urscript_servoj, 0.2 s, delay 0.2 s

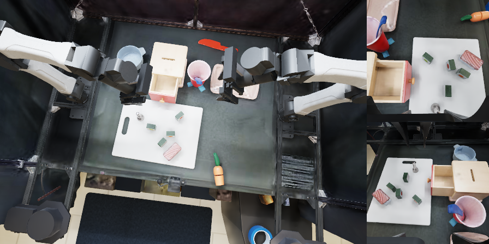R joints 1 72 76 -45 1 1, 0 -130 255, 1 75 -66, 100 -2 -1, 74. L joints -8 77 74 -52 -2 -5, -38 152 202, -4 -58 -81, -100 4 1, 51. Camera -294 -23 954, 23 1 -97, 9 -100 1
servoj([0.0148, 1.2548, 1.3235, -0.7866, 0.0107, 0.0171]) # right
rq_move(1) # right
servoj([-0.1425, 1.3369, 1.2908, -0.9048, -0.0390, -0.0820]) # left
rq_move(78) # left

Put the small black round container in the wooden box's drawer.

servoj([-0.2279, 1.4627, 1.3026, -1.0647, -0.0620, -0.1789]) # left
